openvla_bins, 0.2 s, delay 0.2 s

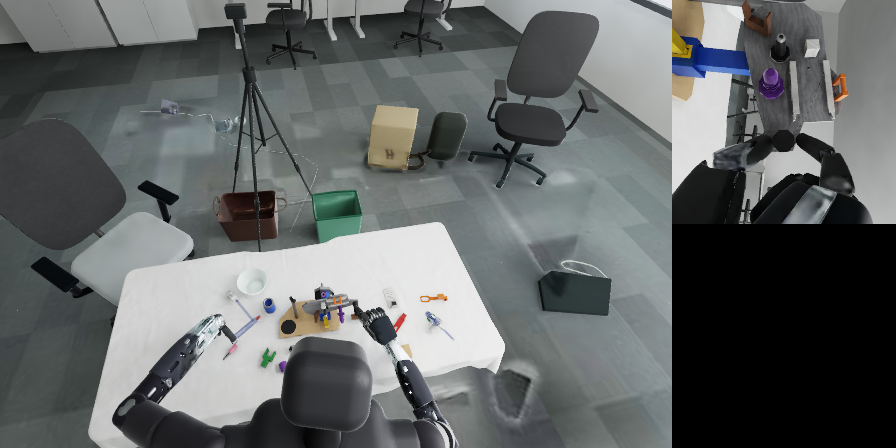R 68 282 1080, -62 -62 48, -7 -57 -82, 21, tips 17 19 127, 21 71 146, 6 38 86, -11 34 83, -29 33 81. L -362 388 1114, 14 79 60, -70 -35 62, 31, tips -34 8 128, -34 71 145, -11 34 84, 6 36 82, 22 39 80. Camera 1186, 0 -63 -78

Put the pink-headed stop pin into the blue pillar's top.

128 128 128 128 128 128 70 128 128 128 128 128 128 128 128 128 128 128 128 128 128 128 129 133 132 128 128 128 101 128 128 128 128 128 128 128 128 128 128 128 128 128 128 128
